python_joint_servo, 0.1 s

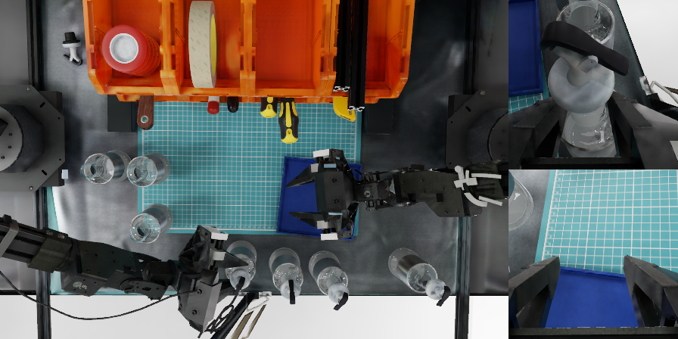R joints 16 2 52 10 -15 6, -104 -73 94, -18 76 -62, 98 9 -17, 45. L joints -35 11 30 105 19 -118, -232 25 127, -18 -80 -57, -97 23 -1, 26. Camera -1 4 866, -7 0 -100, 1 -100 0
right.servo_j([0.275, 0.039, 0.901, 0.167, -0.268, 0.097])
right.gripper.move(0.045)
left.servo_j([-0.609, 0.197, 0.531, 1.835, 0.327, -2.067])
left.gripper.move(0.026)

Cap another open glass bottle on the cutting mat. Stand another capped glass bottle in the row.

right.servo_j([0.277, 0.027, 0.897, 0.178, -0.268, 0.085])
right.gripper.move(0.047)
left.servo_j([-0.627, 0.189, 0.507, 1.871, 0.334, -2.089])
left.gripper.move(0.013)
